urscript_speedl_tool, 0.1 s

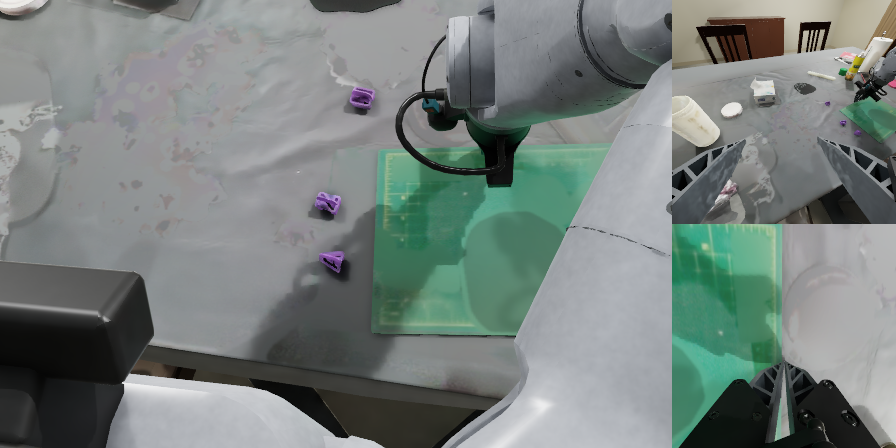R 42 845 419, 1 98 20, 5 -20 98, 0. L -540 561 308, 41 59 69, 87 -1 -50, 83. Camera 858, -16 92 36, 99 17 0

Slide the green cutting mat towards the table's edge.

speedl(in_tool([0.002, -0.046, -0.009, 0.00, -0.01, -0.03]), a=5) # right
rq_move(255) # right
speedl(in_tool([0.000, 0.000, 0.000, 0.00, 0.00, 0.00]), a=5) # left
rq_move(0) # left
